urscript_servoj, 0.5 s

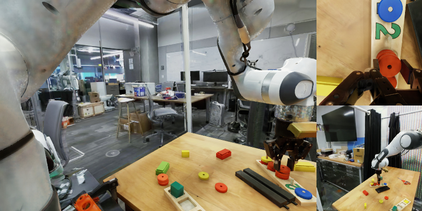R joints -18 45 0 -92 0 136 -65, 661 -203 50, 0 0 -100, -73 68 0, 36. Camera 43 -293 366, 64 74 -20, 76 -65 -3
servoj([-0.3073, 0.7866, 0.0057, -1.6018, 0.0057, 2.3774, -1.1372])
rq_move(148)

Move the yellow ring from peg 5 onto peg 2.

servoj([-0.3073, 0.7927, 0.0057, -1.5996, 0.0057, 2.3813, -1.1372])
rq_move(69)
